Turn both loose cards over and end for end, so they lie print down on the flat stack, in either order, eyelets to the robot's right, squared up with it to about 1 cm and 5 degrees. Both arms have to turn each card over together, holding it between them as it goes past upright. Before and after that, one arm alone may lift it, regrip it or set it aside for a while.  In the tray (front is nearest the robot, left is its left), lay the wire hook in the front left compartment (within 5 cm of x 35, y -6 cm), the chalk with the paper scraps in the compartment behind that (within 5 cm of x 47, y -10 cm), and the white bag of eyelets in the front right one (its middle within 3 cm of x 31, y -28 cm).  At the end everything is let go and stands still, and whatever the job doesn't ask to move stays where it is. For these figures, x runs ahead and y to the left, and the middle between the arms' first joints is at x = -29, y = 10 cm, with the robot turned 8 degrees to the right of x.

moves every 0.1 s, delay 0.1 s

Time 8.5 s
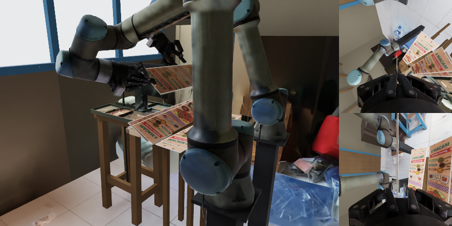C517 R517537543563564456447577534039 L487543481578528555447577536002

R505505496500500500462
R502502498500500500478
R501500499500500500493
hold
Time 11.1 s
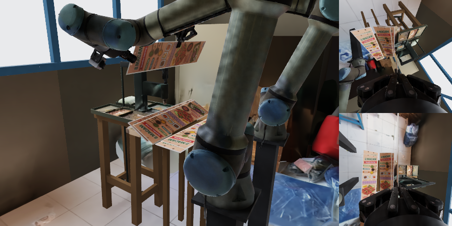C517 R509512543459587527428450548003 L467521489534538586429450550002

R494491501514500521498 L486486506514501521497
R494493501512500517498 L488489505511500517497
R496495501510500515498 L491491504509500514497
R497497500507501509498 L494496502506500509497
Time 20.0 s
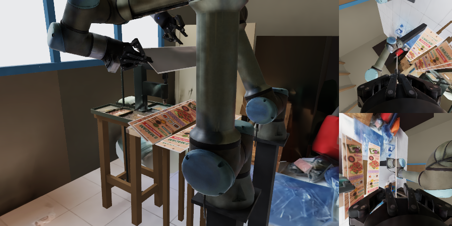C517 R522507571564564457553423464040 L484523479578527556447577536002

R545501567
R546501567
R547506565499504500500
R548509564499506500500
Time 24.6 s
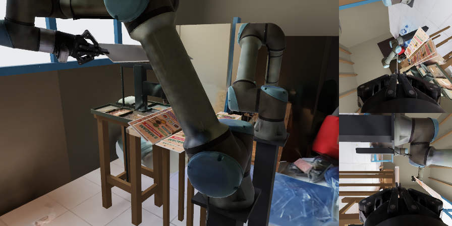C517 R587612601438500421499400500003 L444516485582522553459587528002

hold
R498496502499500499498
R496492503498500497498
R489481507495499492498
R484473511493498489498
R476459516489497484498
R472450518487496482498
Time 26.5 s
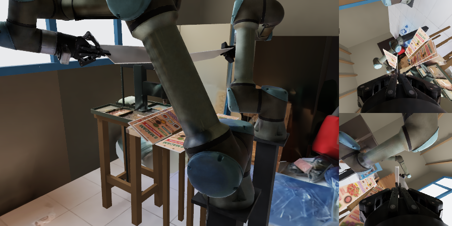C517 R573518607444500417460413527003 L448519485582522553459587528002

R474449502 L549534493499500499497
R468466504 L556541493
R471485505 L556551496496501496497
R481491504 L551557499495501493497
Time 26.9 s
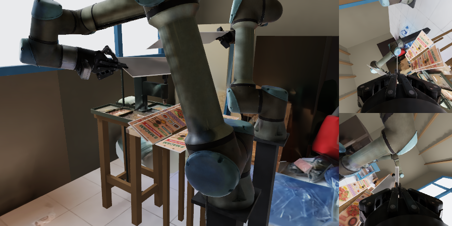C517 R562503608444500417459413528003 L466534482582521553460588527002

R492497502 L542564504491502488497
R497498501 L538567507490502486497
L530570511488503483497
L527572512488503482497
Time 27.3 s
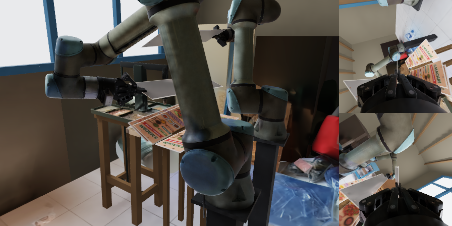C517 R560502609444500417459413528003 L480558484586513548476596517002

L524573510488503482497
L525573508488502484497
L525568502491502488497
L525562498493501491497
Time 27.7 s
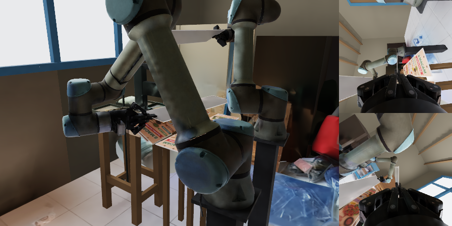C517 R560502609444500417459413528003 L489584487589502545496600503002

L522550492497501495497
L519541491
L513527492
L509518494
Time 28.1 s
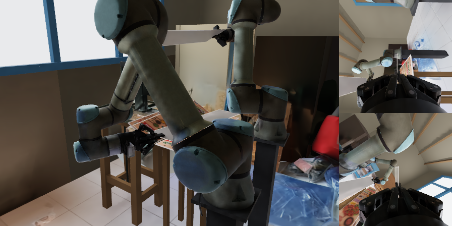C517 R560502609444500417459413528003 L496600484590500544500600500002

L505508497
L503504499
hold
hold
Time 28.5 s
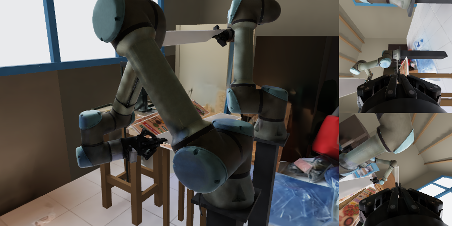C517 R560502609444500417459413528003 L497602484590500544500600500002

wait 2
L500505500500498500497
L499511500500497500497
L498518500500496500497
L498522500500496500497
L499520500
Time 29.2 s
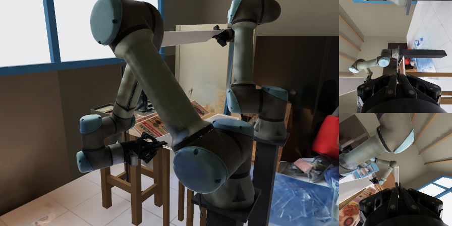C517 R560502609444500417459413528003 L497607484588500548500600500002

L500515500
L500508500500500500527
L499503500500500500527
L496501497500500500527
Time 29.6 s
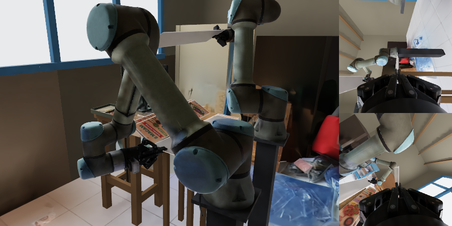C517 R560502609444500417459413528003 L497611484587500549500600500013

L493500493500500500516
L488498485
L485496481
L486492482
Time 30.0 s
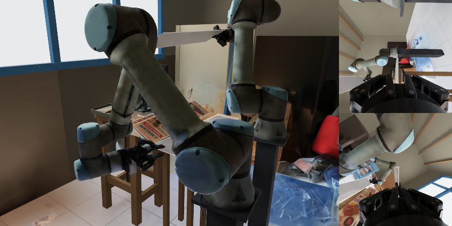C517 R560502609444500417459413528003 L493611479587500549500600500029

L490489487
L496488495
L500490501
L506494509
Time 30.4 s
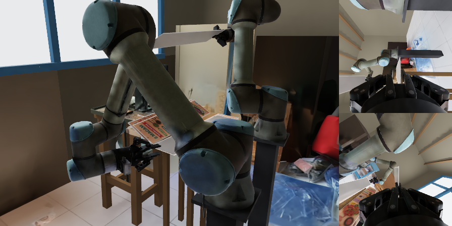C517 R560502609444500417459413528003 L491608477587500549500600500029

L511497514
L514499519
L515499520
L512499517
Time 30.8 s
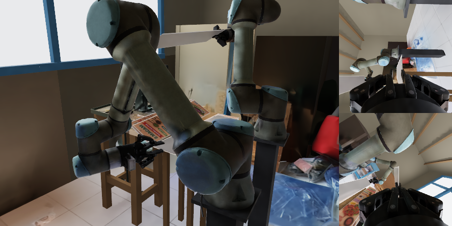C517 R560502609444500417459413528003 L496607483587499549501600500029

L510499513
L506499508
L504499506
L501499502
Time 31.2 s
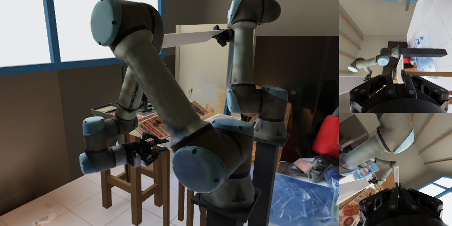C517 R560502609444500417459413528003 L499607486587499549501600500029

hold
hold
hold
R499504497501500501498 L495497496500500500510
R499508495501500503498 L491494493500500500510
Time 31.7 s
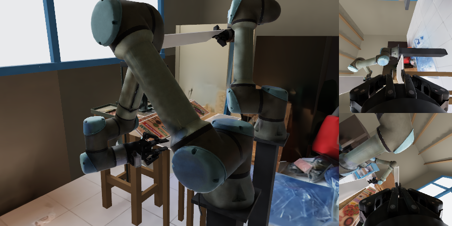C517 R560502609444500417459413528003 L498607486587500549500600500029

R499520489504500507498 L480486484500501501510
R499527484506499510498 L472480477
R499537478508499514498 L459470486501509505500
R499541476509499516498 L454465501502515508500
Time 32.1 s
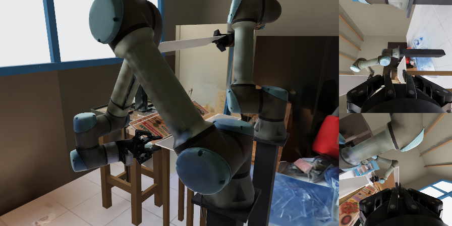C517 R560511604444499417469408522003 L489600479589501546499600500039

R498544473510499518498 L451457522502523514500
R497543473511499518498 L454454530501525516500
R494540470511499519498 L459447538501527519500
R492538469512500519498 L464444538501526519500
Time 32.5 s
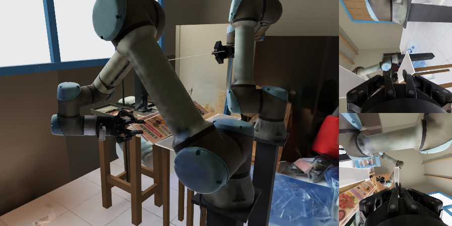C517 R559527594446497416491401509003 L472584489597519517480598506039

R489531468513500520498 L474439538501525521500
R487527469513500520498 L480436537500524522500
R484520469513499520498 L494432534501523524500
R483517469513499520498 L502431532501522525500
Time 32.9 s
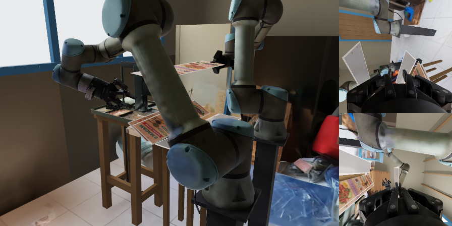C517 R554538583447497415516402494003 L464561503589545488458589517039

R481512469514500520498 L517431528503520526500
R480511469514500520498 L525433527503518526500
R480509469513500520498 L537439521506515525500
R480509470513500519498 L542444518507514523500
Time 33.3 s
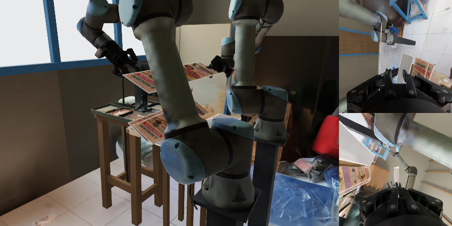C517 R547542571448498415540411477003 L472537513564571472437570533039

R483507474511500516498 L542453512507511520500
R486506478510500513498 L537460510507509517500
R491503486506500509498 L530479503506505513500
R494502490504500506498 L527494498505504509500
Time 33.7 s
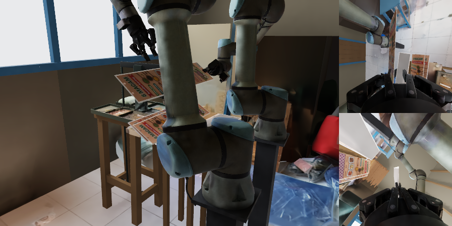C517 R542544563448499415555423467003 L486522516543586473428551547039

R497501496502500503498 L518507495502502504500
R499501497 L511510496
L503507498
L502503499
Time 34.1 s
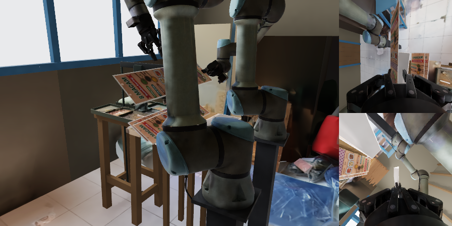C517 R541545562448499415557425466003 L491525515539588473427547550039

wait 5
L500502500499500498500
L501504500498500497500
L501510498494500491500
L502514497491500487500
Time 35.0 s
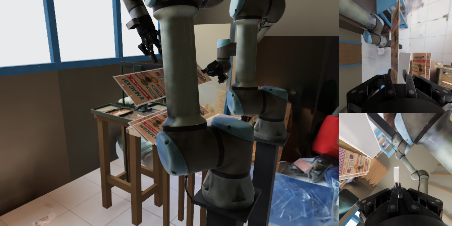C517 R541545562448499415557426466003 L491526515543586471429551548039

L503520496488500482500
L505522496488500481500
L510524493491500485500
L515525490494500491500
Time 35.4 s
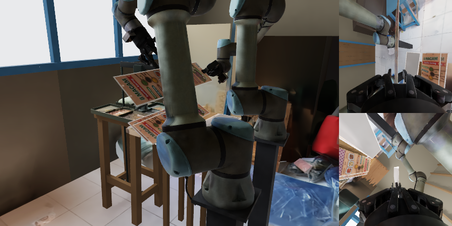C517 R541545562448499415557426466003 L493534513560569460443572539039

L514520489498500497460
L511512492499500499460
L505505496500500500461
L503502499500500500476
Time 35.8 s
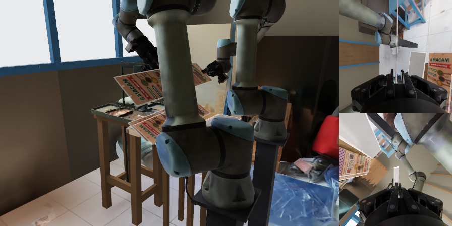C517 R541545562448499415557426466003 L498539510562566458445575538008

L500500500500500500491
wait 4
R499499501501500501498 L499499501501500502497
R499497501502500503498 L499498501502500503497
R496494503505500507498 L497493502505500508497
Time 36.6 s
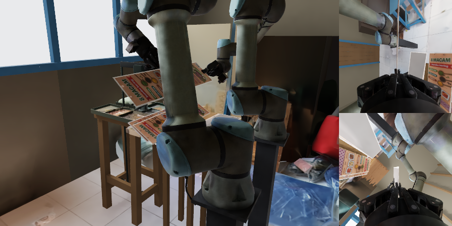C517 R541544562448499415558427465003 L498539510561568459444573538002

R495492504507500510498 L497489502507500510497
R491488506510500515498 L496484503511500516497
R491486507512500519498 L495482503513500518497
R488483508515500523498 L494479504515500522497
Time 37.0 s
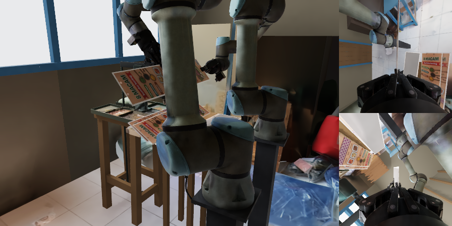C517 R538540564448500415570443457003 L496534511548582468432557546002

R488483509515500524498 L494478504516500524497
R487482509516500524498 L494477504516500525497
R487482509516500524498 L495478504517500525497
R487481509517500525498 L495479504516500524497
